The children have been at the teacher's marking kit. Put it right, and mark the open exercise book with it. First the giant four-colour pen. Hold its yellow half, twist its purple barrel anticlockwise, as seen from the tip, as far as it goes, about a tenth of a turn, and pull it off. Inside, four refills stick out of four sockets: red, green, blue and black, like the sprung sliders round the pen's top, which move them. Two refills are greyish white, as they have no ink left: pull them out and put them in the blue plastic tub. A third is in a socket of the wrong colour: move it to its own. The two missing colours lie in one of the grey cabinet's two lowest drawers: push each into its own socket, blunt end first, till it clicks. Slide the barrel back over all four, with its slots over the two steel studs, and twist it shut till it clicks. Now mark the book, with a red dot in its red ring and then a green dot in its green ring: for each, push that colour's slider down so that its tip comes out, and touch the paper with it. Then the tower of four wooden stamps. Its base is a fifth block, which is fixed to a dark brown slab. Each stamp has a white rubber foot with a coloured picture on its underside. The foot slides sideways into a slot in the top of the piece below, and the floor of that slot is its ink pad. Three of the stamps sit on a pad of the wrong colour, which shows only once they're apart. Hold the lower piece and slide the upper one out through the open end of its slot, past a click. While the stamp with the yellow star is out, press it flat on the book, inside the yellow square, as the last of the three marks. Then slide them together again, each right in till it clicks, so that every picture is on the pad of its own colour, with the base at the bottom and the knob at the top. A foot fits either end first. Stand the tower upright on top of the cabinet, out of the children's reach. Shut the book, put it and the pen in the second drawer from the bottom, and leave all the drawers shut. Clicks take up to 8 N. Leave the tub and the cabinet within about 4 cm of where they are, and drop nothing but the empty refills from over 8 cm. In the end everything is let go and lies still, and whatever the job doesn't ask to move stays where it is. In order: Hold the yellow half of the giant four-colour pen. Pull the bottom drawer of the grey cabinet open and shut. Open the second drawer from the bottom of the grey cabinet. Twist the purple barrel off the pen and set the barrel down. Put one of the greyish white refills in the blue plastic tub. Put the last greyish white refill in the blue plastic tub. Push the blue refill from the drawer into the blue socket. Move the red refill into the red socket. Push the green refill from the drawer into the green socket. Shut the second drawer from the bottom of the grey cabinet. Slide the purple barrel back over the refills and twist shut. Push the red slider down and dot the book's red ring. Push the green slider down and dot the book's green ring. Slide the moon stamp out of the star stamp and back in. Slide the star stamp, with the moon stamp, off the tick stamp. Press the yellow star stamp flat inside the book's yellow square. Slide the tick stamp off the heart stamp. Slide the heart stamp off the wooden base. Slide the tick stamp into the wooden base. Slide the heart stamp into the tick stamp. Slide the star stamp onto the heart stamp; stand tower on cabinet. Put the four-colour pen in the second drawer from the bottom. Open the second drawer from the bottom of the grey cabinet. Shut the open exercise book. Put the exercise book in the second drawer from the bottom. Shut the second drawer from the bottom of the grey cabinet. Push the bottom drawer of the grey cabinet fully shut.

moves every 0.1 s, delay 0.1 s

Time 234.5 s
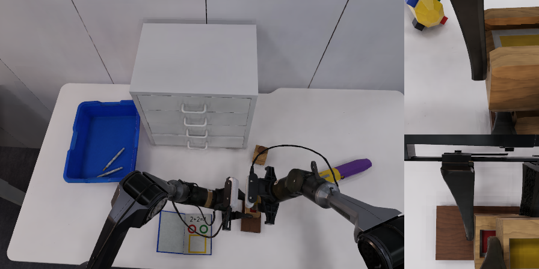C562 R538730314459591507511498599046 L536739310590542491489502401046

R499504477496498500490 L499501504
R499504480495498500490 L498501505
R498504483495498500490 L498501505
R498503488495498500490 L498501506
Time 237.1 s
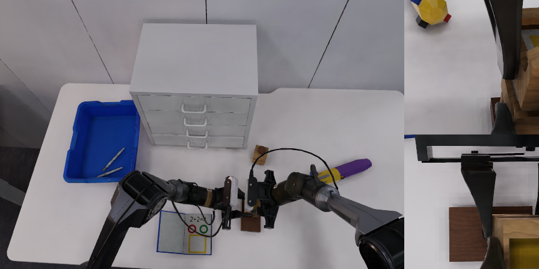C562 R537731311459591505511500599048 L536739312590543492490502400047

R501500501500500500521 L501499499500501500520
R498497508 L503498495
R498496510503500501500 L505497493
R498496509503500501500 L504497493
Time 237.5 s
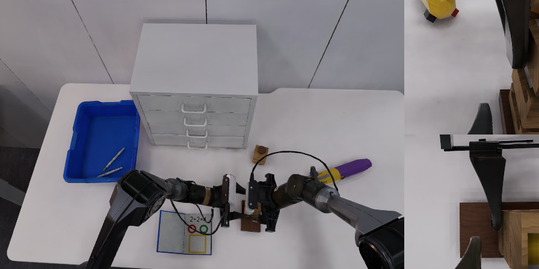C562 R538732309459591502510503599070 L534740314590544494492502400069

R498496507 L503497494
R499498505 L502498495
R499498504 L501498497
R503492502 L501498499
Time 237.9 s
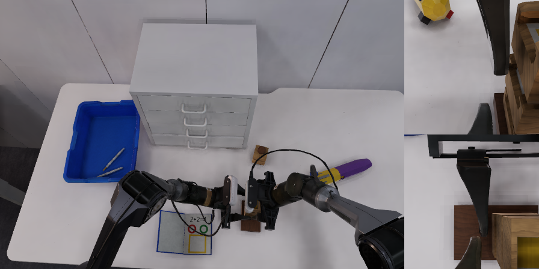C562 R537731310459591503509501600070 L535740312590544492491502400069

R506486501 L500498499
R514476502503500501500 L500489500
R521469503505500502500 L500480500
R534476523508508504500 L499474501500499499500
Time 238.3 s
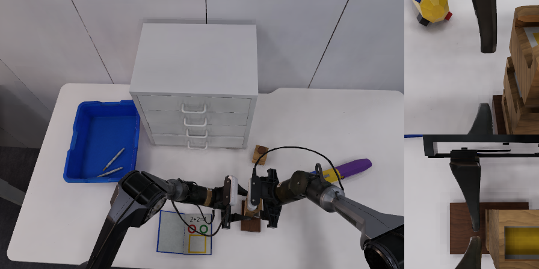C562 R539726312458590506511499599070 L535738312590543492490502401069

R544486543510515506500 L498474500
R546499559507520507500 L497486499
R542505568504523507500 L496496499
R530517573500519507500 L496503499499499503500
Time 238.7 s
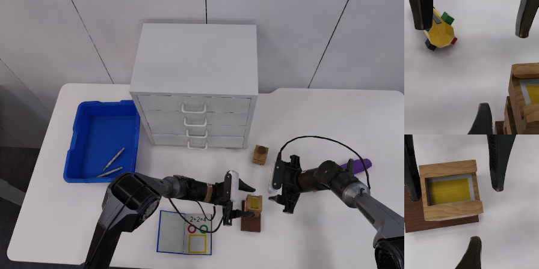C562 R553723325454587520527493596070 L536729313591540492490503401069

R520524574498513507500 L496505499499499503500
R494532566497498507500 L496505499
R472537557497486507500 L496504499
R472525530497486506500 L497503500
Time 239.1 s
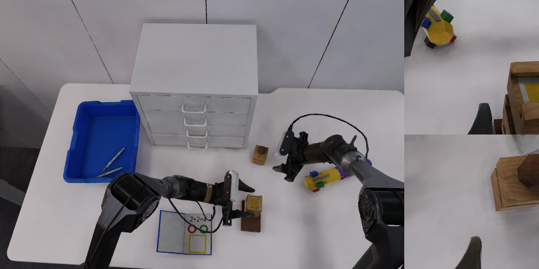C562 R559732351451584525539495592070 L536730312591542492491502400069

R480512509497491504500 L498502501
R491501498498496502500
R495498497
R496498496
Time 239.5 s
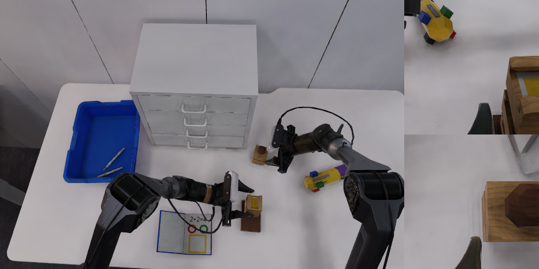C562 R554737357446582519530498595070 L535730312590543493491502400069

R496499496
R496499497
R497499498
hold
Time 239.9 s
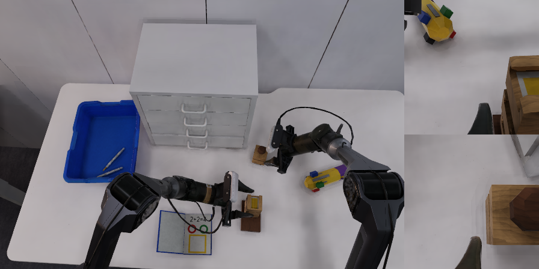C562 R553737356446582517529499596070 L535730312590543493491502400069

hold
hold
hold
R495507501 L501500498500500500460
R489514501 L502500496500500500460
